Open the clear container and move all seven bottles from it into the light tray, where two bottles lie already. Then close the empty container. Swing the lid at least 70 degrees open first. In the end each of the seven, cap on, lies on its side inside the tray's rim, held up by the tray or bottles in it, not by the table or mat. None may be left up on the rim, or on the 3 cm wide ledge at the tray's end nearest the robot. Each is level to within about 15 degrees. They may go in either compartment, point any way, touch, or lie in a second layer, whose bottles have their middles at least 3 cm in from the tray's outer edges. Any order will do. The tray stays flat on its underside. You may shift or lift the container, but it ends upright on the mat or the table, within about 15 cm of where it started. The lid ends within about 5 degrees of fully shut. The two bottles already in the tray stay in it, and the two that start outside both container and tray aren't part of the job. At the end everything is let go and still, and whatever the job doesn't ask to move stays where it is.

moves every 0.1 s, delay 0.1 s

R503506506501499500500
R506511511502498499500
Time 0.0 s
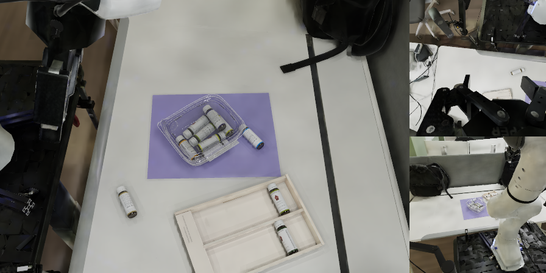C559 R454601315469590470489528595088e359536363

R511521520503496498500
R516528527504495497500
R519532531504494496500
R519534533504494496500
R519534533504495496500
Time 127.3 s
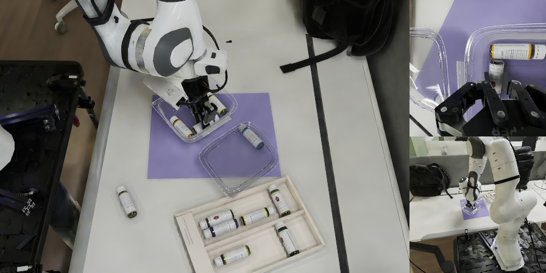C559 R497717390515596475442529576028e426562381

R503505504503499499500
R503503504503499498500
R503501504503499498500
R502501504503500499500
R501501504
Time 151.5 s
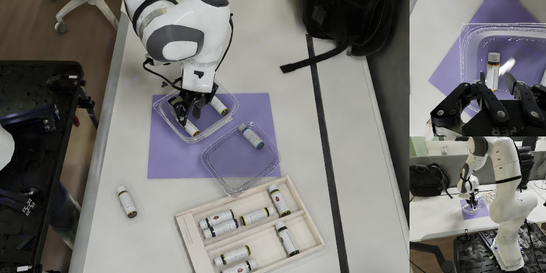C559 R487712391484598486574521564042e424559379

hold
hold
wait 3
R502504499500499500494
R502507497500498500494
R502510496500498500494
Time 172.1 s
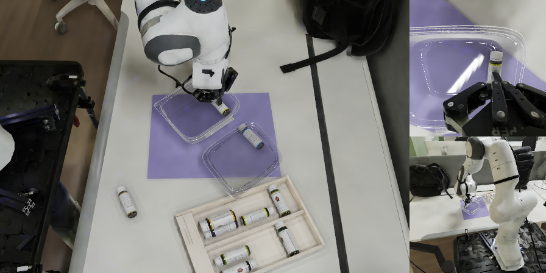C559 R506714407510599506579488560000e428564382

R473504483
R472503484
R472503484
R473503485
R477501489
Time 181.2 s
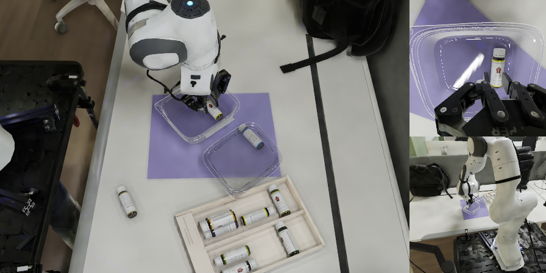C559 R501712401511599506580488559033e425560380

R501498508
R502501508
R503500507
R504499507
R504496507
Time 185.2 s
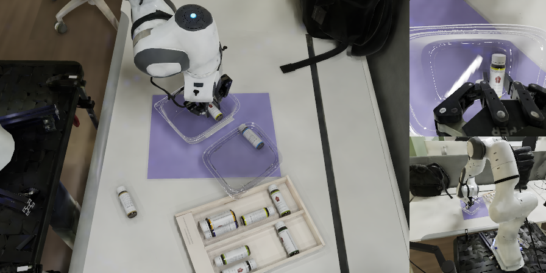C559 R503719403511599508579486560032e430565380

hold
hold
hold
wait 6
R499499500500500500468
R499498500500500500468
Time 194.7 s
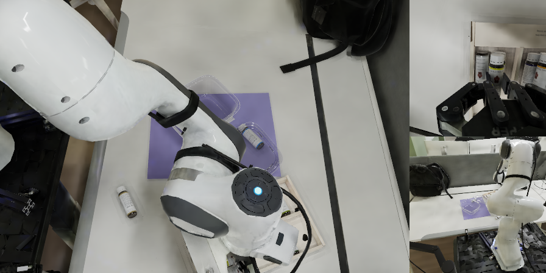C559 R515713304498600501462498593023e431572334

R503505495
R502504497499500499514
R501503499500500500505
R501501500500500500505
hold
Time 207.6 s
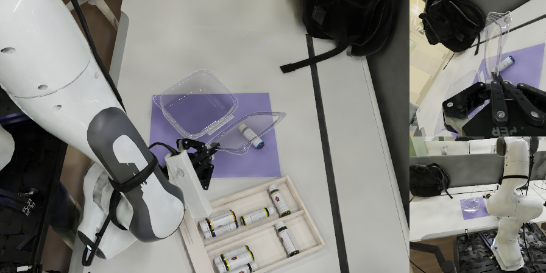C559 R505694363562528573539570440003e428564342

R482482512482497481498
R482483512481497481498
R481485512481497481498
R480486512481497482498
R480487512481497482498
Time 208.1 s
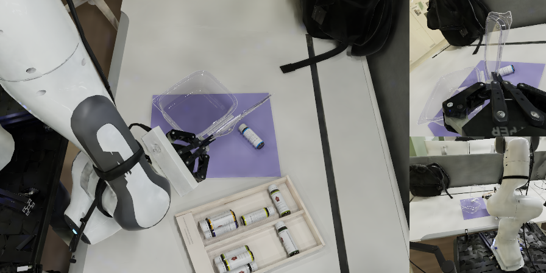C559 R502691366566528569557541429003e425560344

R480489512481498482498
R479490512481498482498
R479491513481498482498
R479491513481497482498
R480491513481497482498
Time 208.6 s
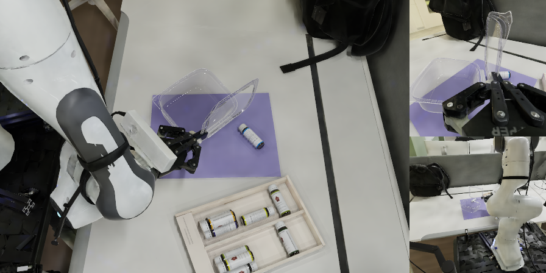C559 R498691369571528564566507425003e423558347

R481491513481498481498
R482491513481498481498
R482491514482498480498
R482491513482498480498
R483493513483498480498
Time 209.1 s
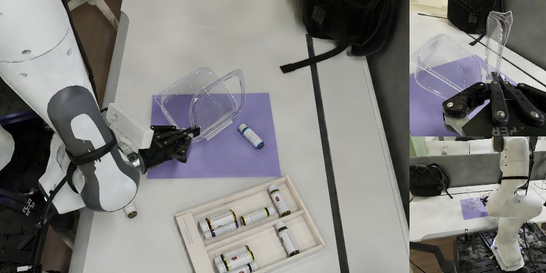C559 R494693372575528560566471430003e423557349

R484495512483498480498
R485497510484498481498
R487499509486499483498
R489499507489499486498
R490498506491499488498
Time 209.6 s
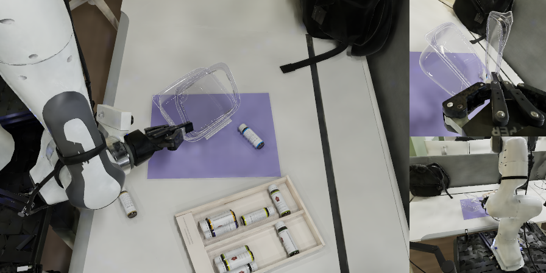C559 R490694376579524556558441443003e425559350

R492496505495500492514
R493494504498500495512
R494492503501501497510
R495491503502501497500
R495490503502501498500
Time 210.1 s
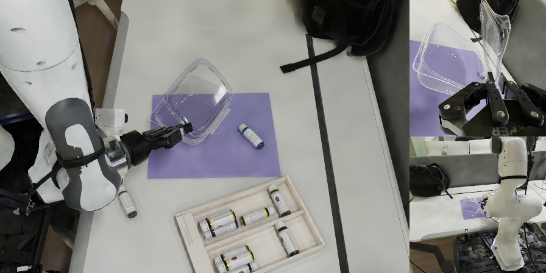C559 R489695376580523555554433449014e427561350

R495491503502501498500
R495492502
R497493501
R498495499
R500496499
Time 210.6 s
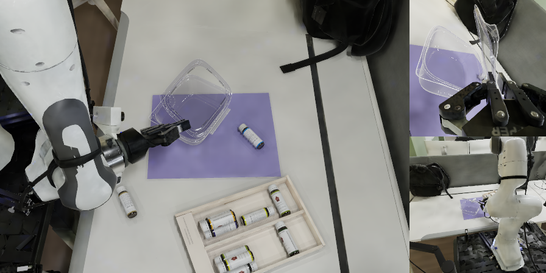C559 R488694377581520555552433447014e427561350

R501496498
R501497498
R493496494
R484496489
R478492486500499502513
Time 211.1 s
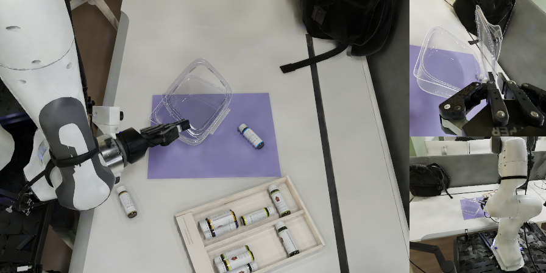C559 R487693376582520554552433447014e426559350

R474488485499498503513
R479480488496498508540
R485474491492499513531
R490470495491499516540
R493466499491499516540
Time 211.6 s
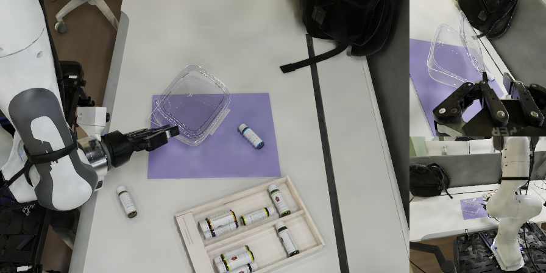C559 R480690371580529552557434451038e417552351

R494468501493499514540
R494474500494499512537
R494484500496499508529
R495493500498499506520
R496500500499499505512
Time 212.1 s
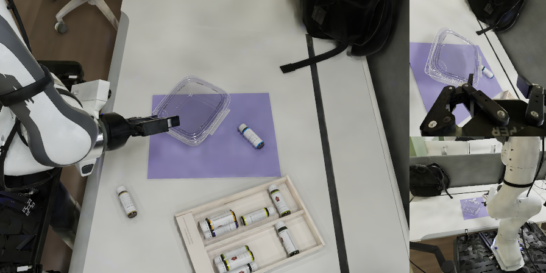C559 R479680371576543549564437456081e396540357

R497504500499499505500
R499505501500499504500
R500504501500498504500
R501503500500498503500
R503501498
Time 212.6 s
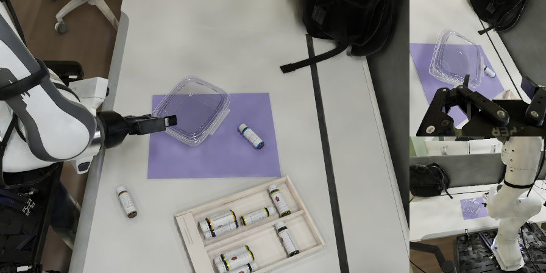C559 R478680371574545550566439457089e393539358

R504500497
R504500497
R502500498
hold
hold
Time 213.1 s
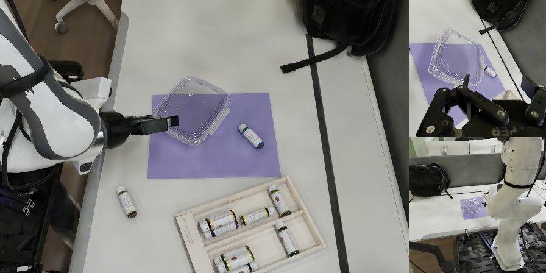C559 R479680371573546550567440457089e393539358

hold
hold
hold
hold
hold
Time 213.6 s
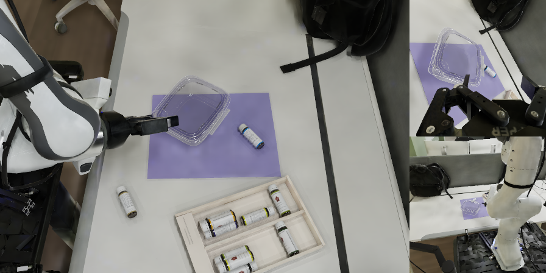C559 R479680371573546550567440457089e393539358

hold
hold
hold
hold
hold
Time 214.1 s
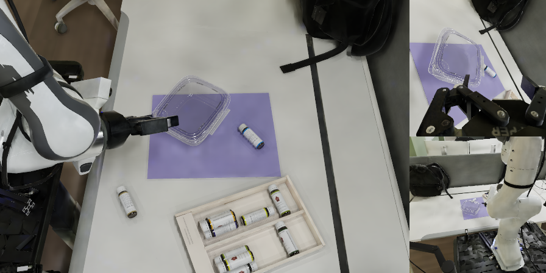C559 R479680371573546550567440457089e393539358

hold
hold
hold
hold
hold
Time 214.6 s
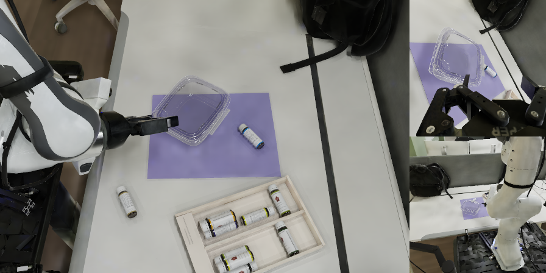C559 R479680371573546550567440457089e393539358

done
